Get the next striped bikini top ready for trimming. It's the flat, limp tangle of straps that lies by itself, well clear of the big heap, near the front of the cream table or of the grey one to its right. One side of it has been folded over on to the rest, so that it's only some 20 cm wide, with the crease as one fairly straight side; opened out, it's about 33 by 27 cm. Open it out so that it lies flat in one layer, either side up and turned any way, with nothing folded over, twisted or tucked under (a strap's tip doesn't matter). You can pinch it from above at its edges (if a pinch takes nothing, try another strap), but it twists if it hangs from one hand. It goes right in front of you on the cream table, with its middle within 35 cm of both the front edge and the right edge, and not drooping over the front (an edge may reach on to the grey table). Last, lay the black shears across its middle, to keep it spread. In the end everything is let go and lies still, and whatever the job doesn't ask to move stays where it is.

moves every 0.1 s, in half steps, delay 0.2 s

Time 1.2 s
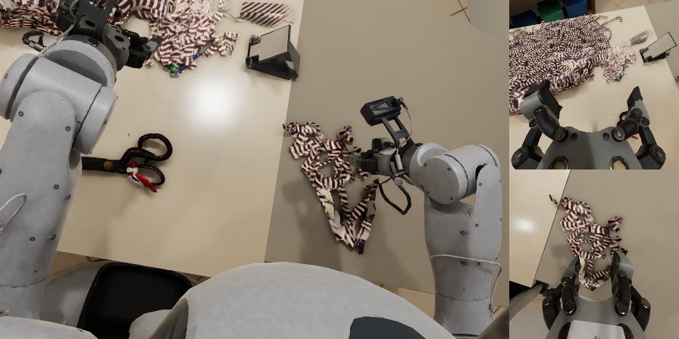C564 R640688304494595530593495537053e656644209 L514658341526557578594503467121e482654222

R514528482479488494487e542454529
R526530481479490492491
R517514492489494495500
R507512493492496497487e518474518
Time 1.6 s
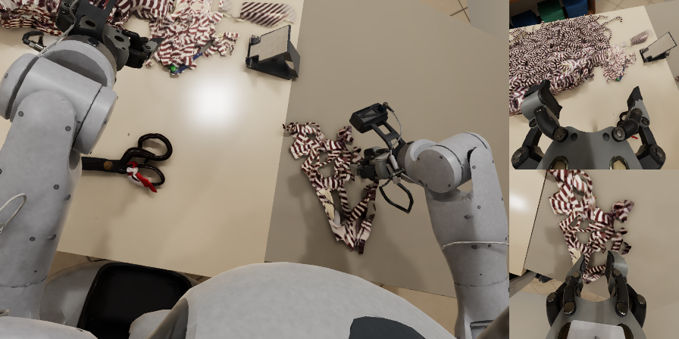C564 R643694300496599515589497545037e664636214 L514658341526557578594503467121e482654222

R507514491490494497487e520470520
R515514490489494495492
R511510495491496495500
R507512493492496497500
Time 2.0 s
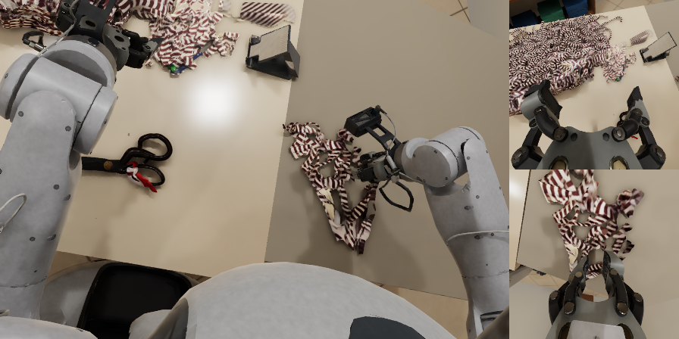C564 R645697298498600508588498548025e667632218 L514658341526557578594503467121e482654222

R503512494492494499500e514476518
R505512493492496499500e516470520
R512504497495498495500
R508500501
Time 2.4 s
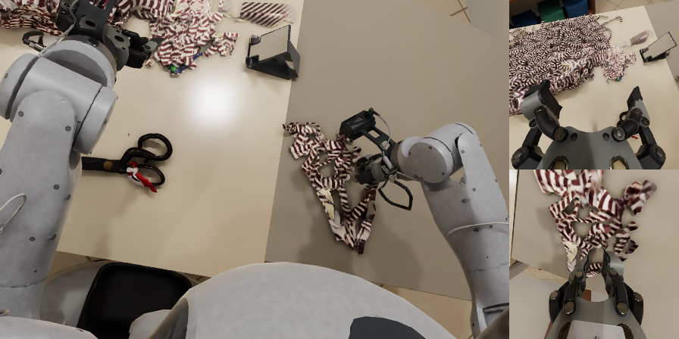C564 R645700296499600502586500551024e668630220 L514658341526557578594503467121e482654222

R502500500
hold
hold
R502514496
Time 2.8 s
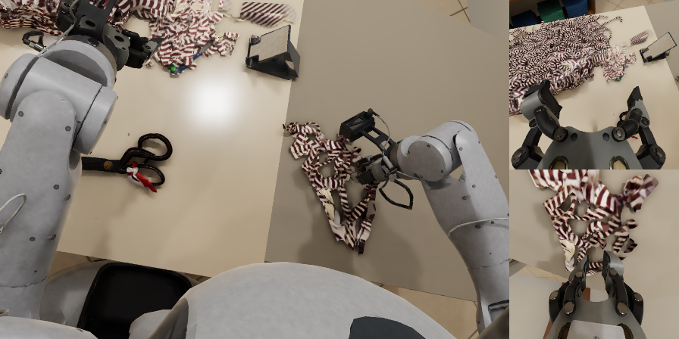C564 R646700296500600500585500552024e669628221 L514658341526557578594503467121e482654222

R499524492
R498530486
R497524488e511482505
R497520492e513478509
R508514497
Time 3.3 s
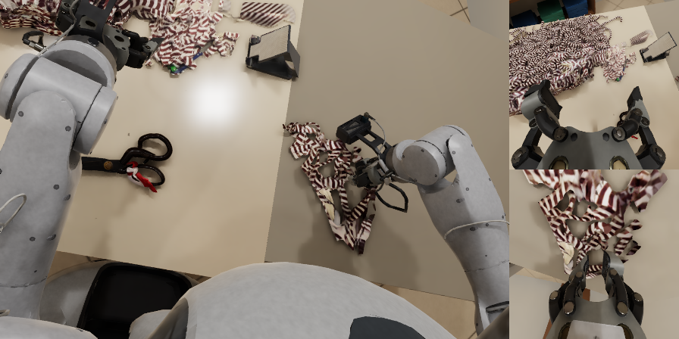C564 R646704295500600501585499552024e669629221 L514658341526557578594503467121e482654222

R506514501
R502514500
R498514500e505488509
R498514498e507484511
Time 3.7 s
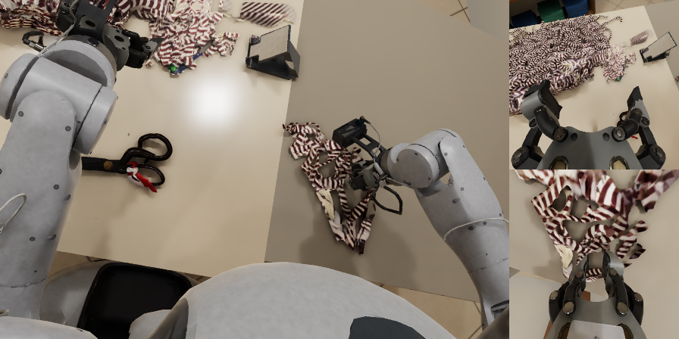C564 R647707294501600500586499552024e671626222 L514658341526557578594503467121e482654222

R502506498498500500494
R504502498498500500494
R502502500498500500488
R500502498500500500489
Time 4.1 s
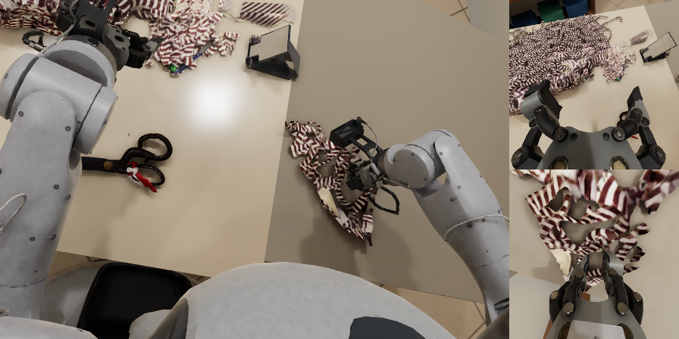C564 R646709295500600500585500552022e671625223 L514658341526557578594503467121e482654222

R498502498500500500490
R498502498500500500492
R500502498498500500493
R500502498500500500493
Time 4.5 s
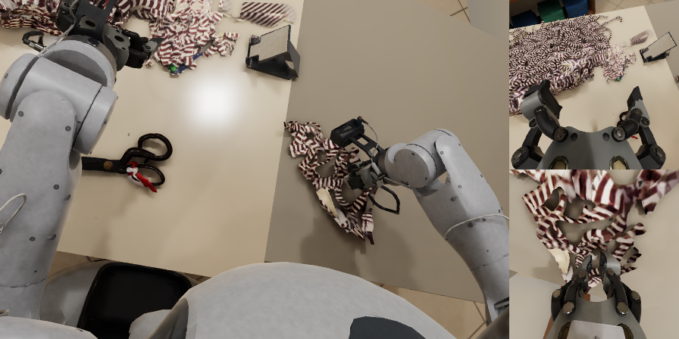C564 R646709295500600500585499552013e671624223 L514658341526557578594503467121e482654222

R500500498500500500494
R500500498500500500504
hold
hold
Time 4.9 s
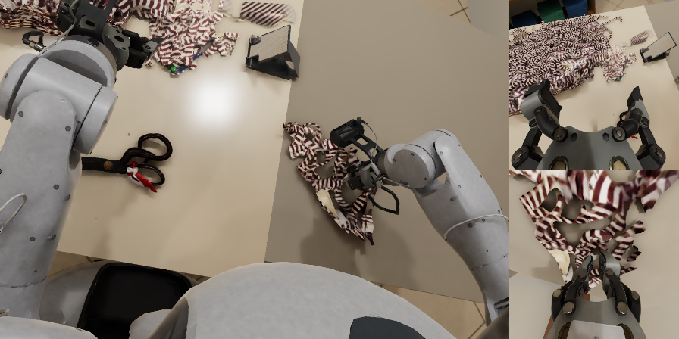C564 R646709295500600500585500552011e671624223 L514658341526557578594503467121e482654222

hold
hold
hold
hold
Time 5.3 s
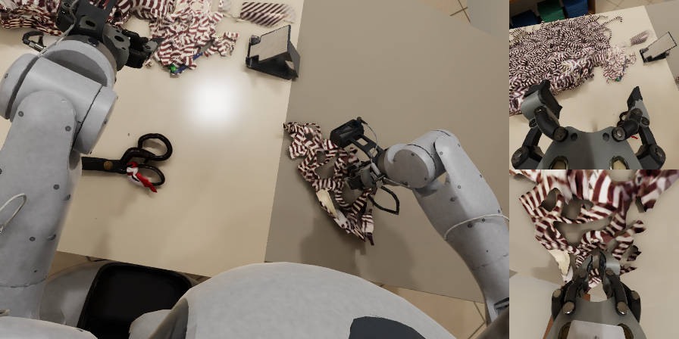C564 R646709295500600500585500552011e671624223 L514658341526557578594503467121e482654222

hold
hold
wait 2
R496474498
R489446495
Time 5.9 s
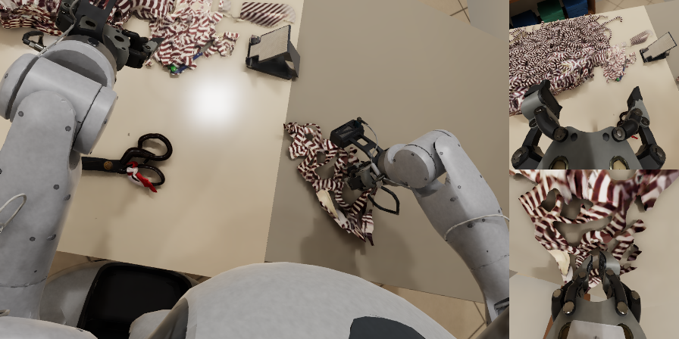C564 R646709294501600500585500552011e672624223 L514658341526557578594503467121e482654222

R479432496
R471434493
R460444485e518466500
R454452481e516466502
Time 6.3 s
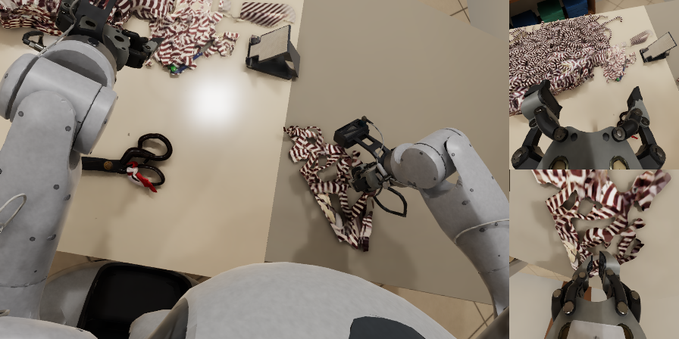C564 R643701292501600499586500551010e673622222 L514658341526557578594503467121e482654222

R475470491
R492486501
R502496504
R501496506
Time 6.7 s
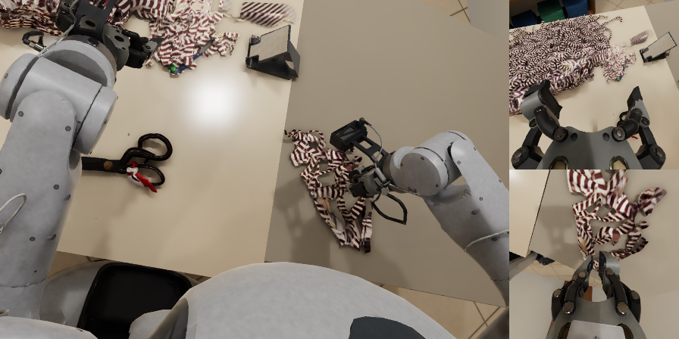C564 R637694288501600499585500552010e676617222 L514658341526557578594503467121e482654222

R499496506
R499496506
R498498504
hold
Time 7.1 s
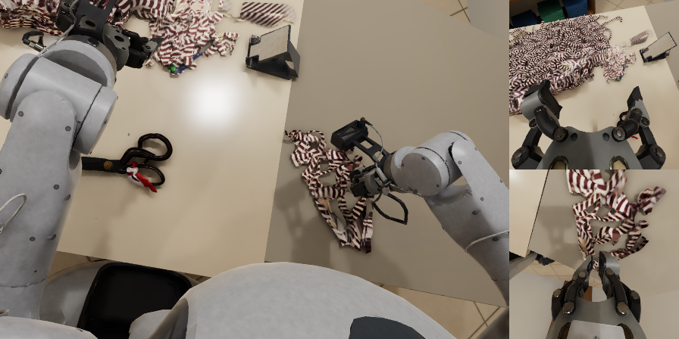C564 R637693288501600499586500552010e676617222 L514658341526557578594503467121e482654222

hold
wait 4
R478492486507500495500
R455484473513500490500
R441492457518496486500
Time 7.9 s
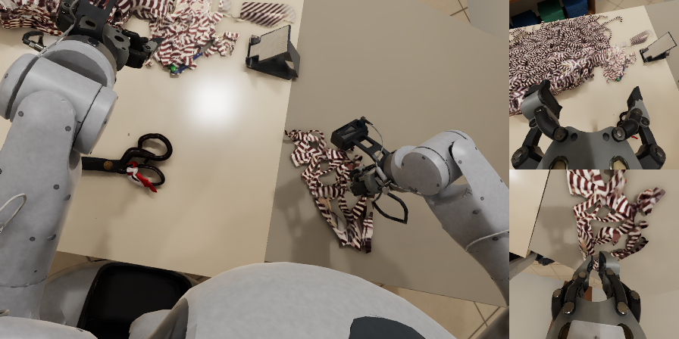C564 R637693289501600500586500552010e676617222 L514658341526557578594503467121e482654222

R442502452522494483500
R439514447524490483500e498502500
R441522446522490481500e493508511
R448532450522488481500
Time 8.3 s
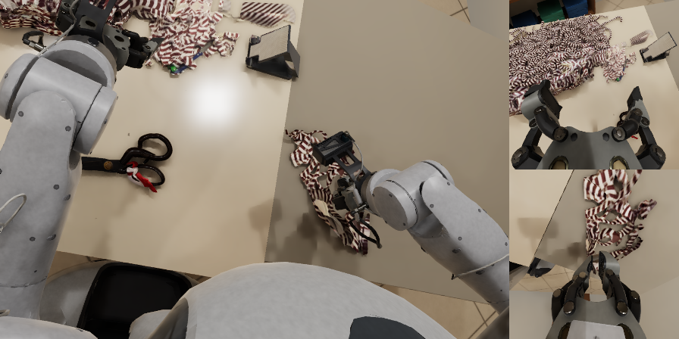C564 R628691284511598515585483550010e676618220 L514658341526557578594503467121e482654222

R446538452522488483500
R463530460511492491500
R470532465507492493500
R479534478515494488504
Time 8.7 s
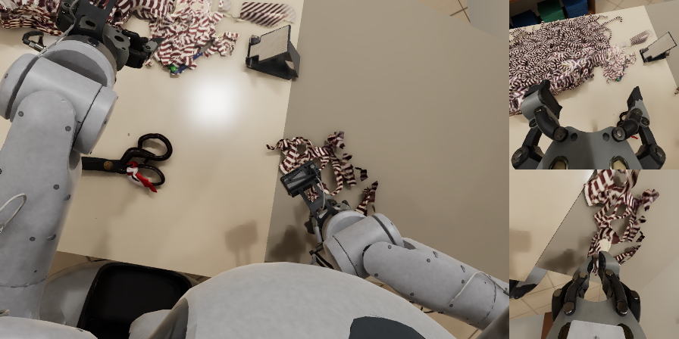C564 R617696275523591535577461550008e673623222 L514658341526557578594503467121e482654222

R476540469513492488500
R486522484507494491500
R493516493505496493504
R496514502507496493500
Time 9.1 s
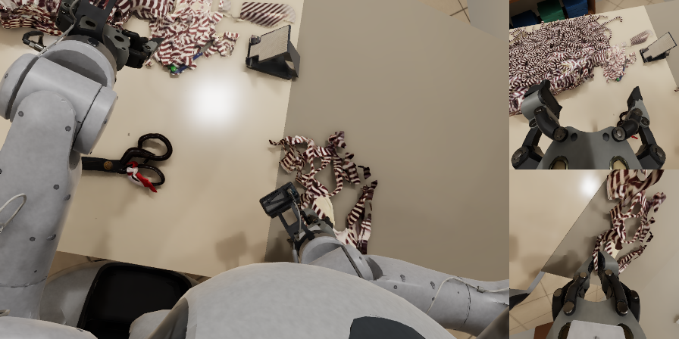C564 R613703270527586544573453549006e669625227 L514658341526557578594503467121e482654222

R496518498507494493504
R496514498505496493500
R497516492504498496504
R497516490504500496500
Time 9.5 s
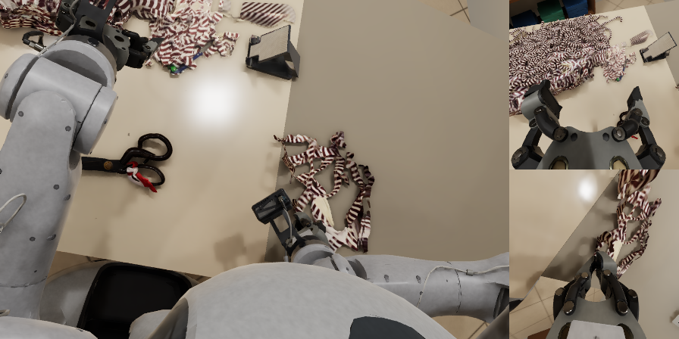C564 R612706271528583548570448549000e667623237 L514658341526557578594503467121e482654222

R497518488503500494500
R497514490503500494500
R497508490e502526462
R499504492e504520463
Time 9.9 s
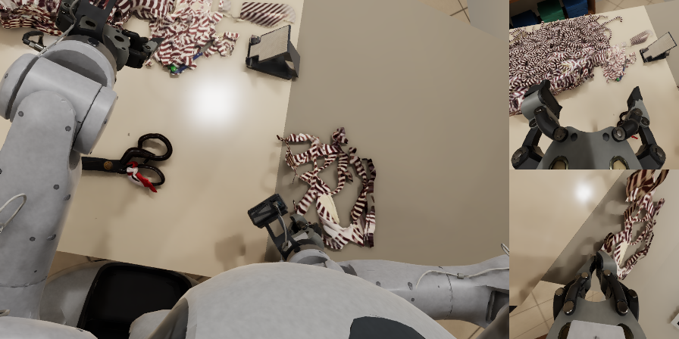C564 R612708270528581551568446549000e666625235 L514658341526557578594503467121e482654222

R506506485498506496500e503504488
R503502494e499494512
Re500492514
Re499494512
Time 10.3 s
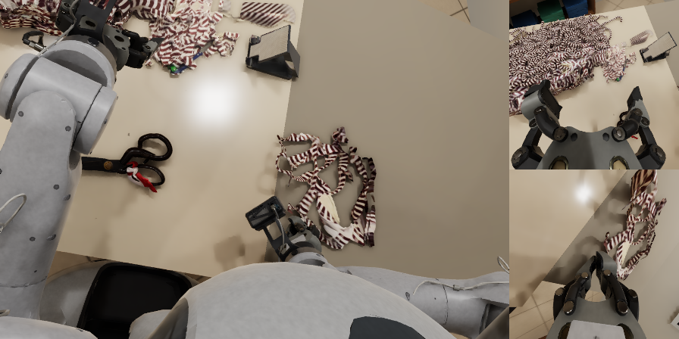C564 R611709269528581552567445549000e666629229 L514658341526557578594503467121e482654222

Re499494512
Re500492514
Re500492514
Re500492516
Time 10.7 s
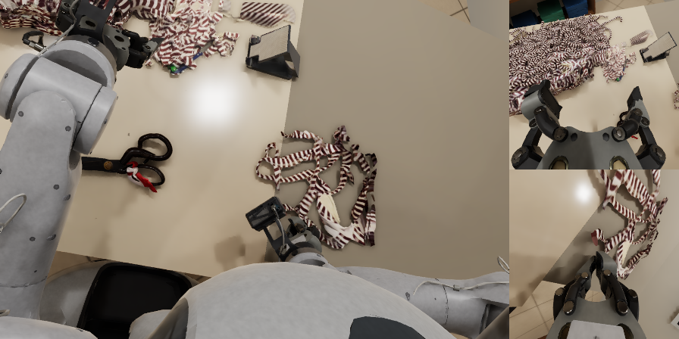C564 R611709269528581552567445549000e666629229 L514658341526557578594503467121e482654222

Re498492516
Re498492516
Re498492516
Re498492516
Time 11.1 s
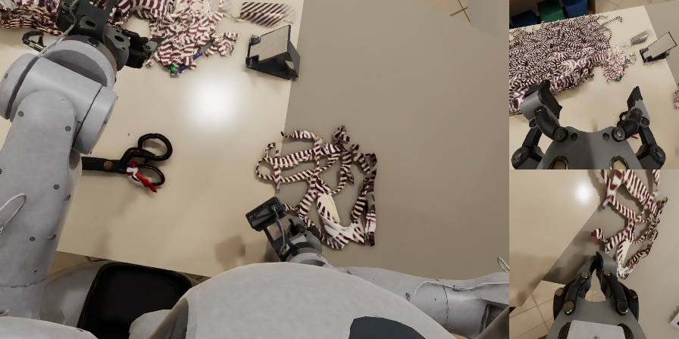C564 R611709269528581552567445549000e666629228 L514658341526557578594503467121e482654222

R500478500500500500514 L504518481493512509495
R500456500500500500509 L508534465484522518495
R491466511491506505510e487554375 L509540457482526520491
R484490518481512510500e470558413 L511536456482528520494
R477502527476514517508e474534483 L509538457482528522491
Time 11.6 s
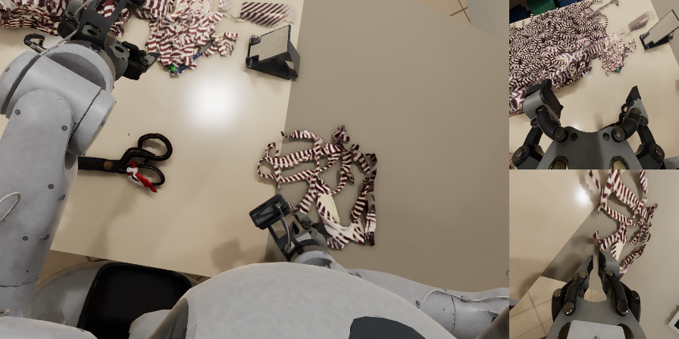C564 R611704271526581552566445551009e667631222 L515662336529565571590507457116e478653222

R474498537478512517506 L509538459482526522494
R476488549481508512509 L511542458482526520491e450484522
R481484559485506512506 L511542458482528520494e445480527
R478484557485506514509e486492550 L507542457482528522492
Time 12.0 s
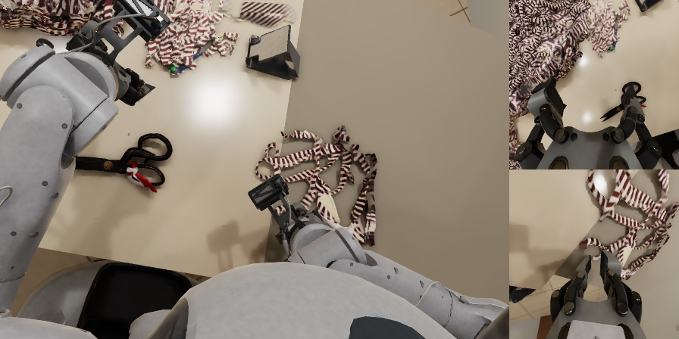C564 R607705273521591537575461554016e664636217 L517669328530576557580513441107e473652224

R476490549484508514506 L509540457482528522494
R474490549484508514509 L509542457480526522491e456478539
R473490547482506514506 L509542459480526520494e449472548
R475490547482508516508e484480554 L503542459482528522492
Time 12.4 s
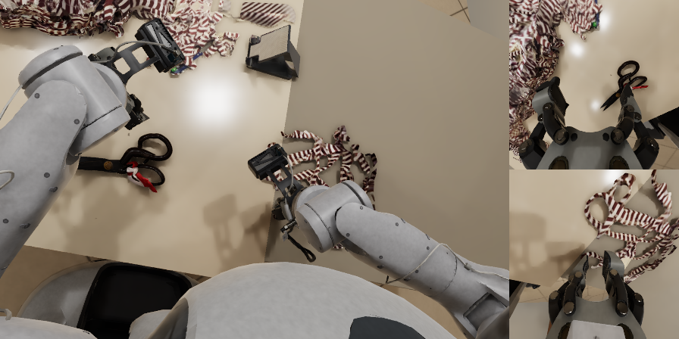C564 R603703282514596523580475554026e663633230 L519678319528587541565515425097e465649229

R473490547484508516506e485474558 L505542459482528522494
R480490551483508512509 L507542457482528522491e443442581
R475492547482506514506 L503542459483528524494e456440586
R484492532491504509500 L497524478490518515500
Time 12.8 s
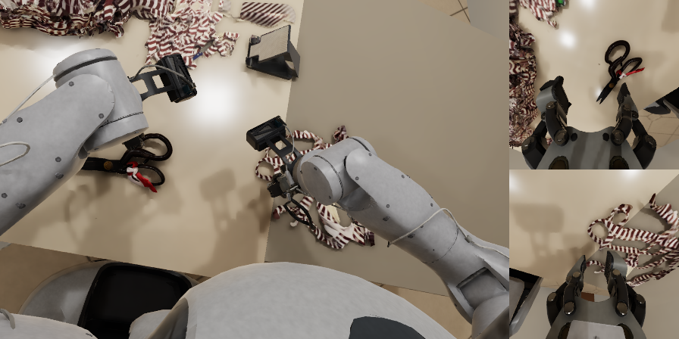C564 R598702290503600506585494552037e659630240 L522687309520595522545510412086e455642241

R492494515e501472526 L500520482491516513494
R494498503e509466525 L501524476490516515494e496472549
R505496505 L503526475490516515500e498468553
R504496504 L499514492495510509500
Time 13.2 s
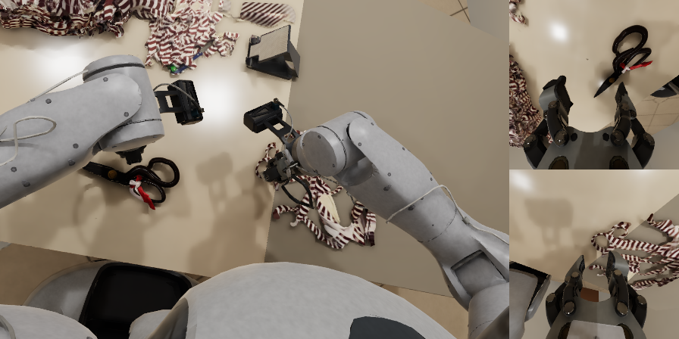C564 R595702295498600500586502550041e656628245 L523693303512599511532507405079e450635252

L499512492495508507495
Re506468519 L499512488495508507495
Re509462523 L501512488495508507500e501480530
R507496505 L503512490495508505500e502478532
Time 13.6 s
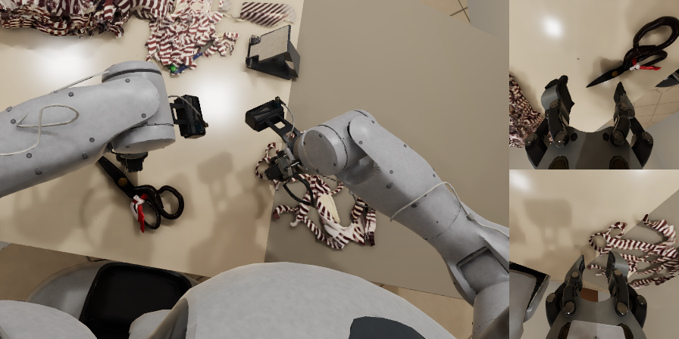C564 R595701295498600500586502550041e657626246 L523696300506600505524504403074e450631259

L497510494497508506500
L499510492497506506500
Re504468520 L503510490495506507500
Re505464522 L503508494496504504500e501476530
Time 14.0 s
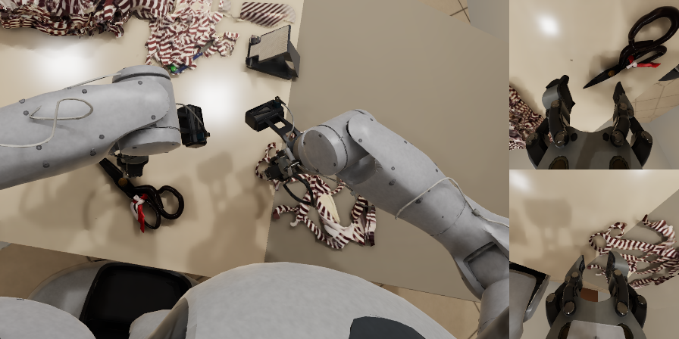C564 R596701295499600501586501551041e658622249 L523698297502600502519501402072e451628263

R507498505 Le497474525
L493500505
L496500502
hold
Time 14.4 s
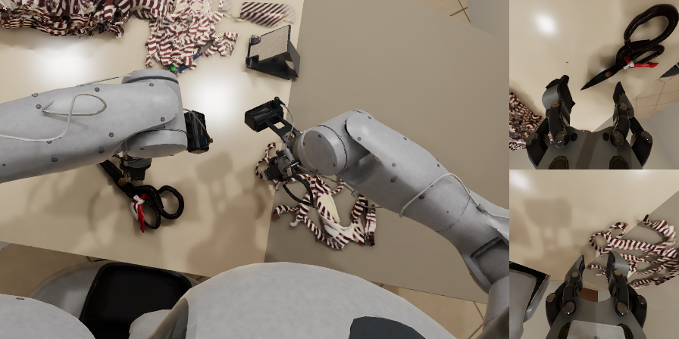C564 R595701295498600501586501551041e658619251 L524699296500600500516500401072e452626267

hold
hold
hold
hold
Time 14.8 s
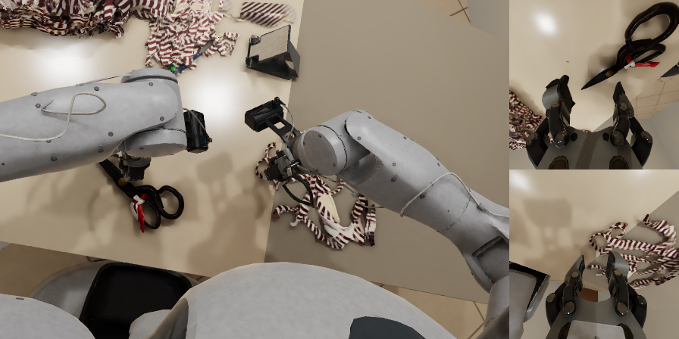C564 R595701295498600501586501551041e658618251 L524699296500600500516500401072e452625267

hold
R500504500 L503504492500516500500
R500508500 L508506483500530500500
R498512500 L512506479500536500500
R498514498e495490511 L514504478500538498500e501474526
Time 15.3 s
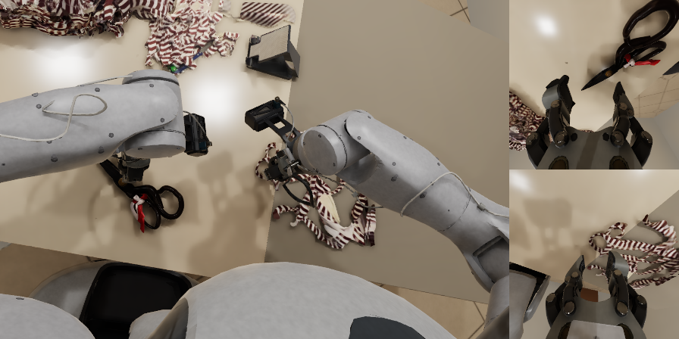C564 R596701296498600501586501550041e658618251 L524700296500600500512500401072e452625267

R496514498e495488513 L516504478500538498500e501468530
R500510502 L508502481502538502500
R498510502 L512504479502538500500
R498510500 L515506476500538498500
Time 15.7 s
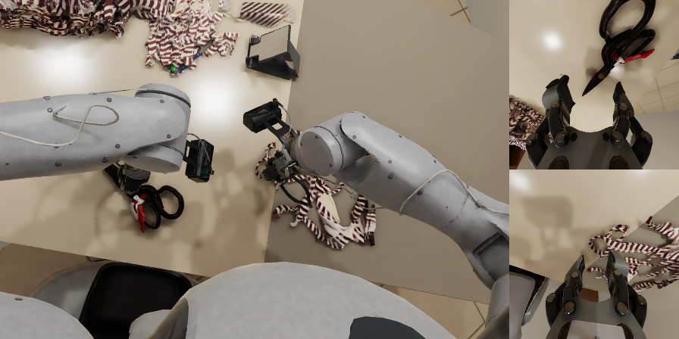C564 R596704296498600500586501550041e658617252 L526701291500600499486499401072e452622271

R496512498 L515504476500536500500e509482523
R496514496 L516504478500536500500e511478527
R496514496e495494509 L514502480502540500500
R498514498e495494509 L514504478502538498500
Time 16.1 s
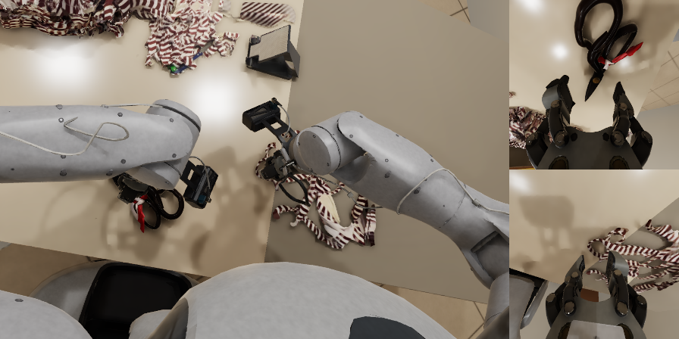C564 R596706296498600501587501550041e657617253 L528703287500600499459499409072e453620273

R500514502 L512518482500522498500
R498516500 L507526493500508500500e514496513
R498518496 L502530496e512494513
R498516496 L500522502
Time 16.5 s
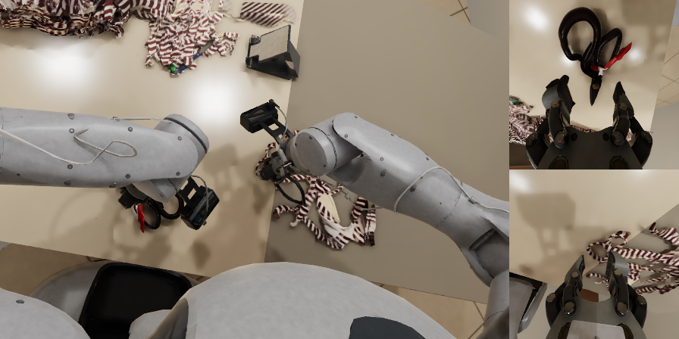C564 R596708297498600501587501550041e656617254 L530705284500600500442500419072e455619275

R498514496 L500518500
R498510496 L502512500
R498508496 L502512496
R498508496 L502514496e505496507
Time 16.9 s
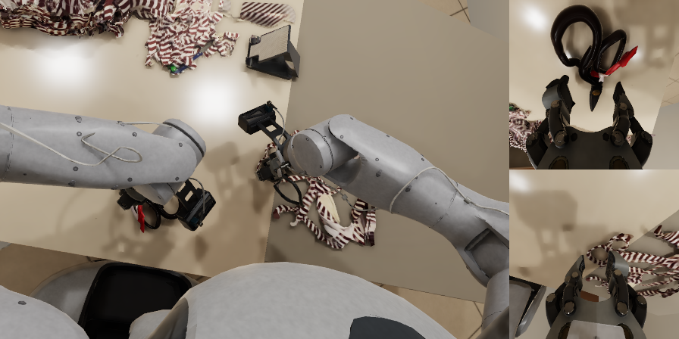C564 R595710297498600501587501550041e656618254 L530709284500600500441500419072e457619277

R498510496 L502516496e507496507
R498510496 L500514502
R498508496 L502508502
R497506494498498500460 L502504498500500500460
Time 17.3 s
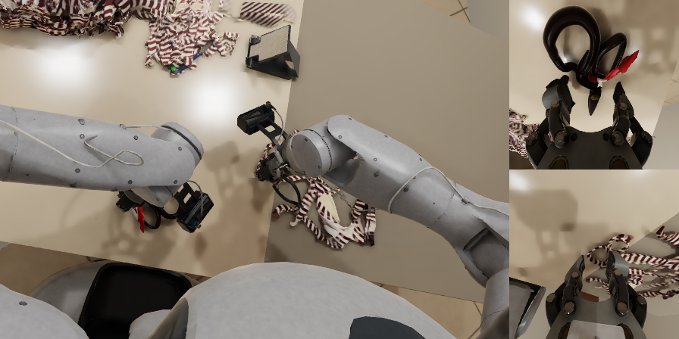C564 R595711297498600501587501550041e655618254 L530712283500600500441500419072e458619278

R497506494498498500460 L502502496500500498460
R497506492498498500468 L502502498500500500460
R497506494500498500469 L500502496498500500460
R497504494500500500469 L500502496498500500460
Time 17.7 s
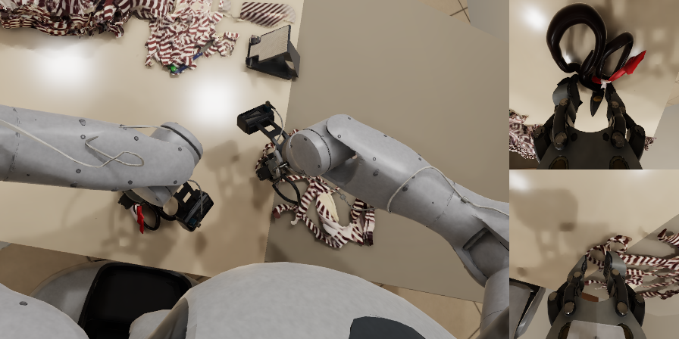C564 R595712297498600501587501550032e655618254 L530713284500600500441500419042e458619278

R499504494 L500502498500500500460
R499504494 L502502498
R499504494 L500502498
R499504494
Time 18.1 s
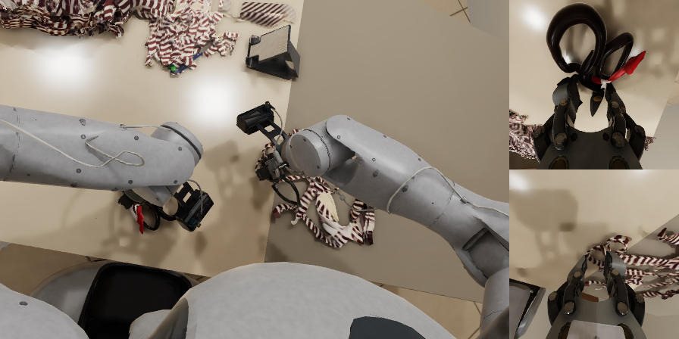C564 R595712297499600501587501550031e655618254 L530713284500600500441500419043e458619278

R499504494
R499504494
R499504494
R499504494
R499504494
R499504494
R499504494
R499504494
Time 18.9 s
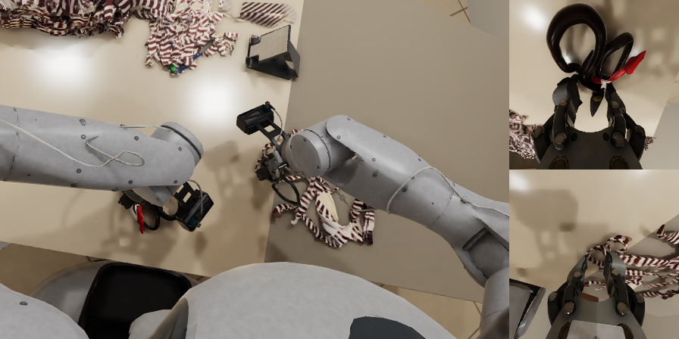C564 R595712297498600501587501550031e655618254 L530713284500600500441500419043e458619278

R499504494
R499504494
R499504494
R499502494 L500478498
R499500494 L500456498
R499500494 L486440502
R502498496 L468436506
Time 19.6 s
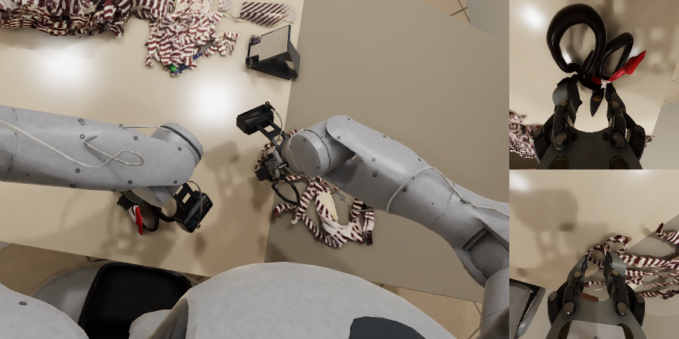C564 R595712297498600501587501550031e655618254 L529711283499600499442499419043e457618277

R502498498 L460440503
L452458504
L438474503e445452474
L434482504e448454470
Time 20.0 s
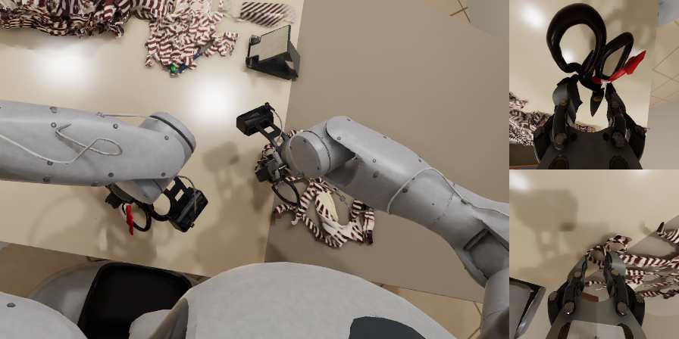C564 R595712296498600501587501550031e655618254 L523700282499600499442499419043e449611275

L434486502
L432490500
L434492500
L458494499
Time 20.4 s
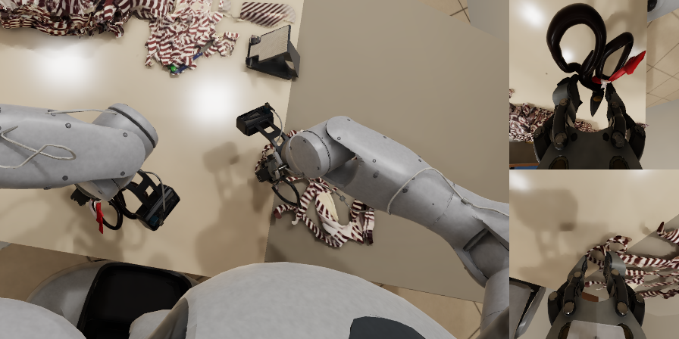C564 R595712296498600501587501550031e655618254 L510697283500600500441500419043e439603269

L468494498
L470494497
L468496498
L476496499
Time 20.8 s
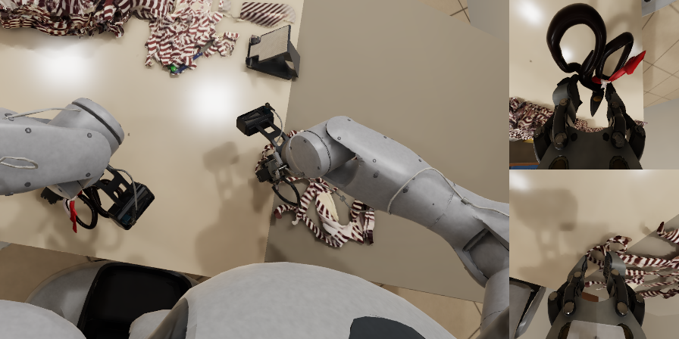C564 R595712296498600501587501550031e655618254 L501697283500600500442500419043e434599263

L480496498
L484496498
L488496497e496482496
Re499492506 L488496497e496482498
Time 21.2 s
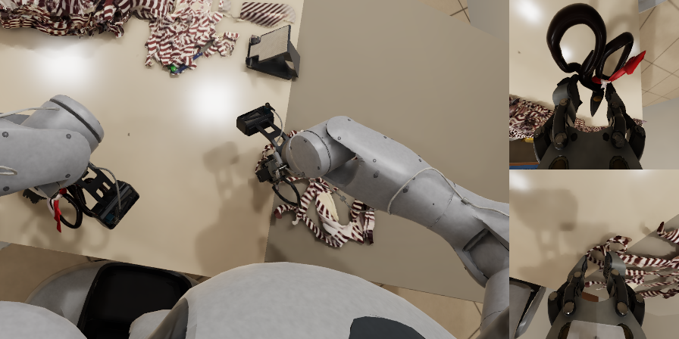C564 R595712296498600501587501550031e655618254 L495696283500600500442500419043e430596259

Re499492506 L489494505
L488496503
L494496503
L498496502
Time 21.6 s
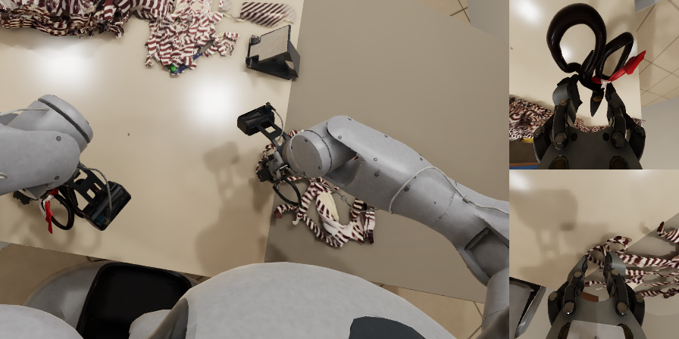C564 R595711296498600501587501550030e656617254 L492696282500600500442500419043e429593258

L502496502
L502496502
L502496502
L502496502
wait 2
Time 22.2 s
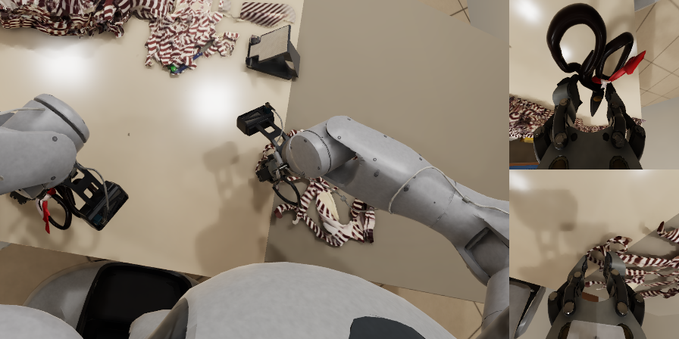C564 R595711296498600501587501550030e655617254 L491696282500600500442500419043e429593257

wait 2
R488498501
R478498503
R456498505
R441500509
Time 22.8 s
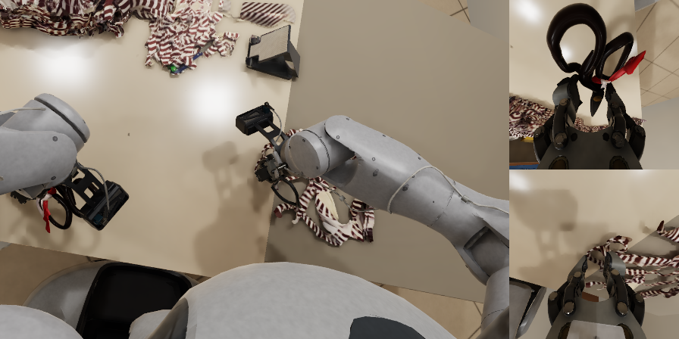C564 R594711296499600501587501550030e654618255 L491696283500600500441500419043e429592257

R425500511
R423500509
R442500505
R442500505
